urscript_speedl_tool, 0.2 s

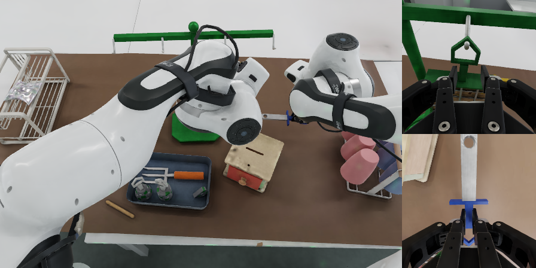R 316 734 517, 1 100 9, 9 -9 99, 12. L 75 559 592, -2 36 93, 100 -7 5, 36. Camera 856, 0 85 52, 100 0 0

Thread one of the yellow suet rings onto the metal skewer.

speedl(in_tool([0.043, -0.024, -0.056, -0.01, -0.23, 0.23]), a=5) # right
rq_move(255) # right
speedl(in_tool([-0.041, -0.097, -0.094, -0.05, -0.22, 0.10]), a=5) # left
rq_move(37) # left
